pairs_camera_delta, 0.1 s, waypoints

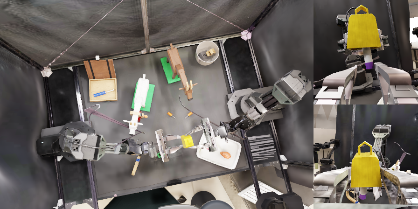R 140 159 1052, -94 26 -22, -28 -96 7, 50. L 116 169 1114, 95 -23 -21, 24 97 2, 29. Camera 1346, 1 -15 -99

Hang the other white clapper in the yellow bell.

R: position x=-1 y=-2 z=+2 rotation rx=+0.1 ry=+0.5 rz=+0.1 grip=-10 | L: position x=+0 y=-1 z=-8 rotation rx=+0.1 ry=+0.8 rz=-0.2 grip=+1
